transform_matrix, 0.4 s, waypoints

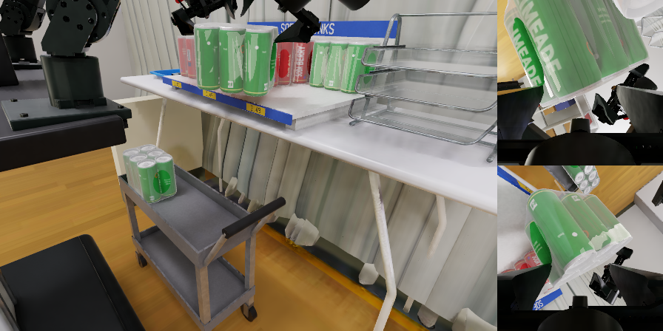R 359 -226 213, 8 86 -51, -76 38 53, 86. L 347 -87 217, -19 -88 -44, 83 -39 41, 86. Camera -86 -667 205, 61 65 -45, 73 -68 2
right matrix: -0.648 -0.758 0.079 0.359 -0.345 0.384 0.856 -0.226 -0.679 0.527 -0.511 0.213; gripper: 0.086
left matrix: 0.527 0.828 -0.192 0.347 0.289 -0.387 -0.876 -0.087 -0.799 0.406 -0.443 0.217; gripper: 0.086

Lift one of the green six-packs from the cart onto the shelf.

right matrix: -0.677 -0.735 0.047 0.374 -0.260 0.298 0.919 -0.193 -0.689 0.610 -0.393 0.232
left matrix: 0.585 0.791 -0.177 0.366 0.199 -0.352 -0.915 -0.099 -0.786 0.500 -0.364 0.242
